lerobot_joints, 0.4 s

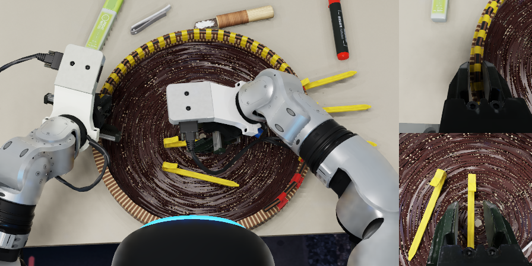R joints -66 -26 58 33 20 17 61, 313 20 27, -9 64 -76, 99 13 -1, 27. L joints -33 39 -11 -6 -58 64 18, 366 150 46, 71 -19 -68, -25 -97 0, 14. Camera -2 0 864, 36 1 -93, 1 -100 -1
{"right_j1.pos": -65.7, "right_j2.pos": -26.0, "right_j3.pos": 58.2, "right_j4.pos": 32.9, "right_j5.pos": 20.3, "right_j6.pos": 16.6, "right_j7.pos": 60.7, "right_grip.pos": 33, "left_j1.pos": -32.9, "left_j2.pos": 39.4, "left_j3.pos": -10.7, "left_j4.pos": -6.3, "left_j5.pos": -58.1, "left_j6.pos": 63.6, "left_j7.pos": 17.7, "left_grip.pos": 17}

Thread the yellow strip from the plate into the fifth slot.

{"right_j1.pos": -64.6, "right_j2.pos": -23.2, "right_j3.pos": 59.1, "right_j4.pos": 36.1, "right_j5.pos": 19.1, "right_j6.pos": 15.3, "right_j7.pos": 58.8, "right_grip.pos": 29, "left_j1.pos": -32.9, "left_j2.pos": 39.4, "left_j3.pos": -10.7, "left_j4.pos": -6.3, "left_j5.pos": -58.1, "left_j6.pos": 63.6, "left_j7.pos": 17.7, "left_grip.pos": 0}
